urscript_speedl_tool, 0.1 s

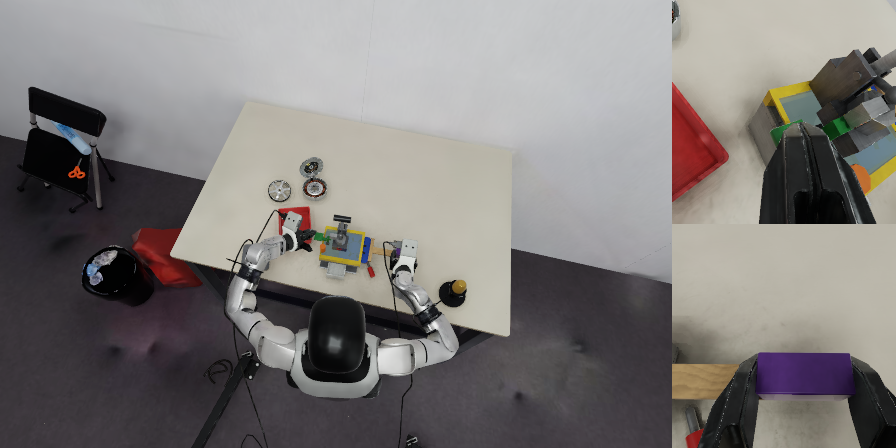R 239 1094 495, 16 49 86, 98 0 -19, 50. L -53 1049 544, 69 47 56, 72 -38 -58, 0. Camera 1193, 2 88 48, 100 -2 0

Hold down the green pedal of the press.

speedl(in_tool([0.003, -0.048, 0.002, 0.00, 0.00, 0.00]), a=5) # right
rq_move(231) # right
speedl(in_tool([0.000, 0.000, 0.000, 0.00, 0.00, 0.00]), a=5) # left
rq_move(255) # left
